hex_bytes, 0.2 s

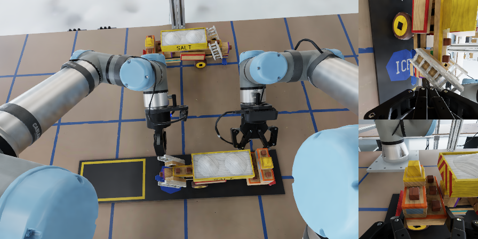R 194 728 177, 3 53 -85, -100 0 -3, 65. L -94 716 164, 5 55 -83, 3 -83 -55, 0. Camera 807, -5 92 40, 100 6 0

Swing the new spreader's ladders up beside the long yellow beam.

800800800800800800B9A83585C7BF800800800FF4
